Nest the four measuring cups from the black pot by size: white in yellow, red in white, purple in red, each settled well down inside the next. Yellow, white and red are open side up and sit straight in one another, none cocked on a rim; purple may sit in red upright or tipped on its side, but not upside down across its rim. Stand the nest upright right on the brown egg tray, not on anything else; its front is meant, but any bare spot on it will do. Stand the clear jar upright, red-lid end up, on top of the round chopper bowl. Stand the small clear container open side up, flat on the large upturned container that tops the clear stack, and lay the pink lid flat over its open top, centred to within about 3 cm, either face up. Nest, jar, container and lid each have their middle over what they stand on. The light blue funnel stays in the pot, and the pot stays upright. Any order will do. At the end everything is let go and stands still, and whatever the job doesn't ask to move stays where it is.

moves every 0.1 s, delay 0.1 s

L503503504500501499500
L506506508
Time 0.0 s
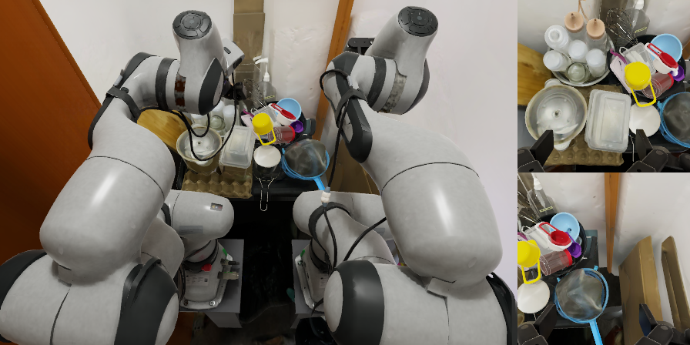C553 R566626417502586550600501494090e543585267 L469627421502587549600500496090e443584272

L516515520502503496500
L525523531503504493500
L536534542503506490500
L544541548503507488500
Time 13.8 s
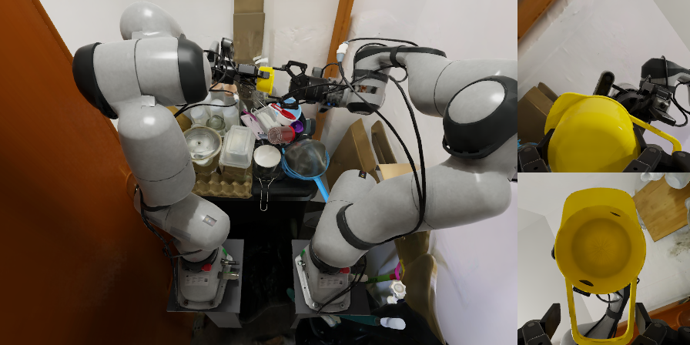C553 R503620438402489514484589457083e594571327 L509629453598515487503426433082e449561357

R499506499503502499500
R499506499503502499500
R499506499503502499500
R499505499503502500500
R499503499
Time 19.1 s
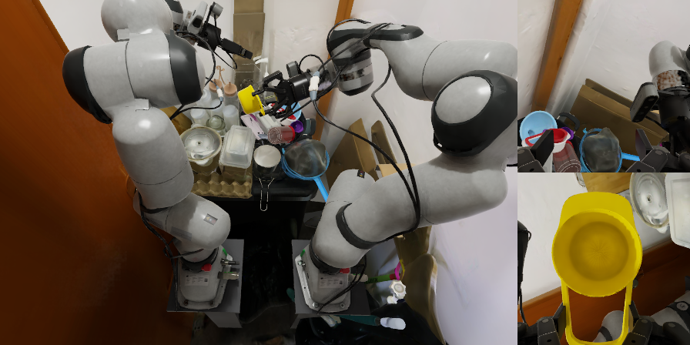C553 R490630417409529471537589474066e587567331 L493616471586551499522462410089e447560354

R450548460511470459490 L492465555538507541500
R457553460517474460490 L490466556538507541500
R461555461523478462490 L489466557538507541500
R467558462529482466490 L490468553535506538500
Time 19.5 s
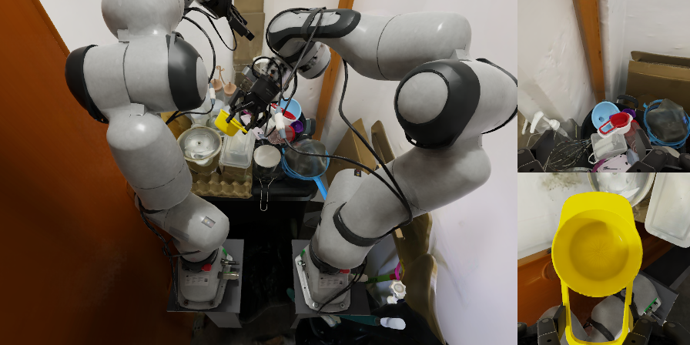C553 R476643404440567455573568505066e573561335 L492604488560577523523511403089e449559352

R472561461533485469490 L490470548532506535500
R478564459535488472490 L491478536523505527500
R484565457537489475490 L492484526516504521500
R490568460533491479490 L491492516509503514500
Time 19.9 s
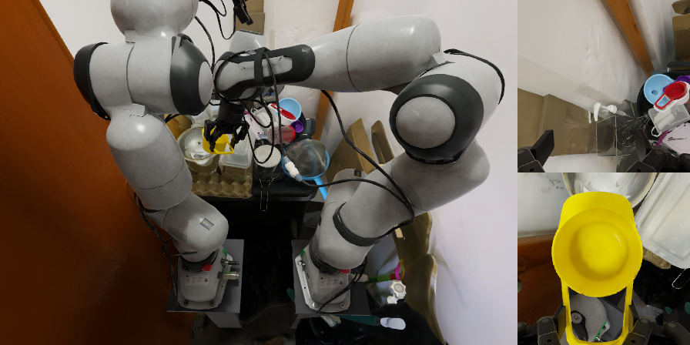C553 R466657397470592476586537536066e567559332 L492595501539580546512545411089e451559351

R495573465529492482490 L492497510505501510500
R502579477517496487490 L493500507502501507500
R505586489508499490490 L494502505501501506500
R507586500502501492490 L495502505500501506500
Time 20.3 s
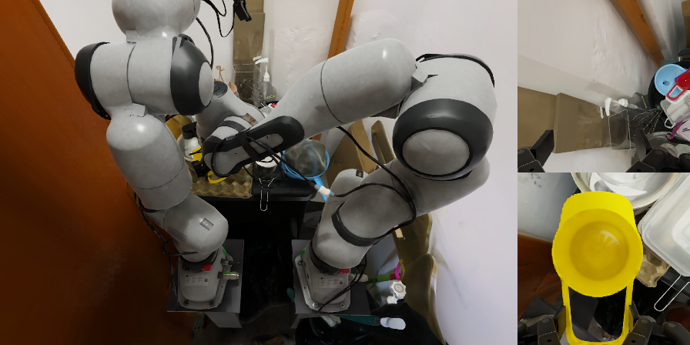C553 R459676385488599510584505553066e560558327 L491593503533579551507552415089e451559351

R507584506499502493490 L495502505500500505500
R507569505498503493490 L495502505500500505500
R507555502497503493490 L495502505500500505500
R507538500497503494490 L495502505500500505500
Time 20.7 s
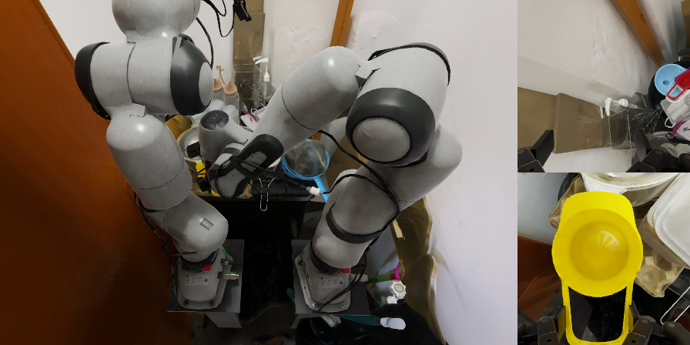C553 R459693386489599512584503554066e548557332 L491593503533579551506552415089e451559351

R507525499498503495490 L495502505500500505500
R507517499498503495490 L495502505500500505500
R507515499498503495490 L496502504500500505500
R508515499498503495490 L498501504500500503500
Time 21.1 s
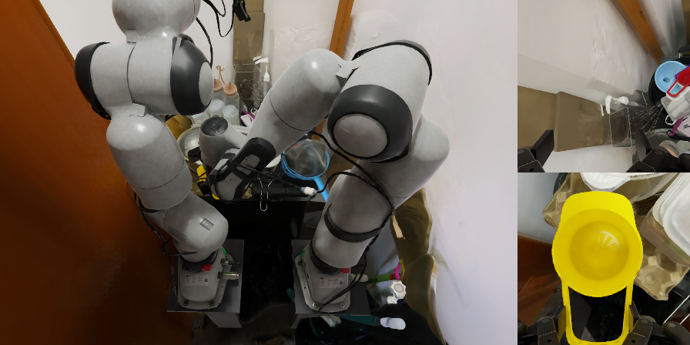C553 R459699386490599512584502554066e542557334 L490593504532580552505553415089e451559351

R508515499498503495490 L499501503
R509515499498503495490 L500501502
R509515499498503495490 L500501502
R509515499498503495490 L500501502
R508515499498503495490 L500501502
R508515499498503495490 L500501502
R508515498498502495490 L500501502
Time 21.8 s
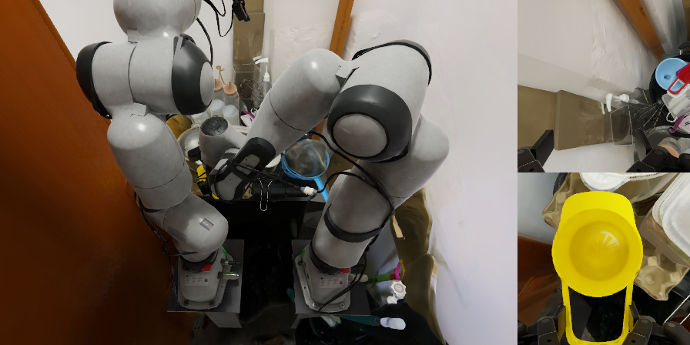C553 R459699387490599512584502554066e542557334 L490593504531580552504553415089e451559352

R507514498498502495490
R507513498498502495490
R507513499498502495490
R507513499498502495490
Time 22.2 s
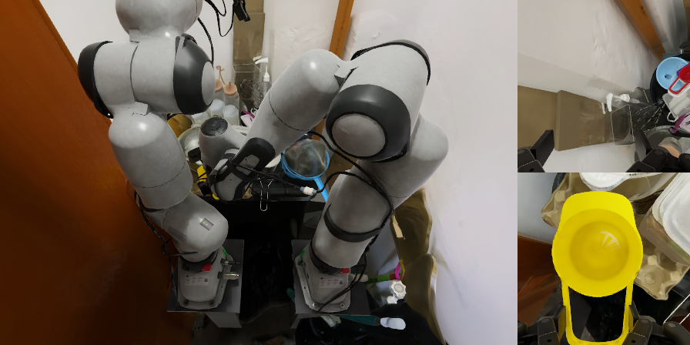C553 R459700386490599512584502554066e542557335 L490593505530580552504553415089e452559352

R507513499498502495490 L499500499
R507513499498502495490 L499500498
R507513499498502495490
R505511500498502496490
